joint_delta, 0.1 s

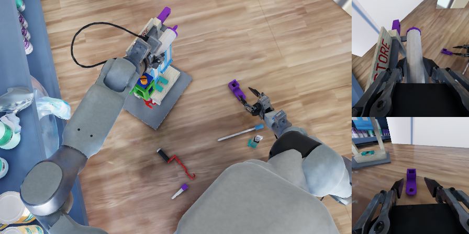R joints 87 -67 -140 54 32 38 -17, 251 -524 52, 91 -19 -36, -19 -98 4, 57. L joints -16 -89 71 -66 -66 30 12, 538 -306 365, 21 -66 -72, -98 -17 -14, 43. Camera 116 44 1433, 19 -20 -96, -72 -69 0

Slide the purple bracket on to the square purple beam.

R524490500468516522480501 L500500500500500500500457
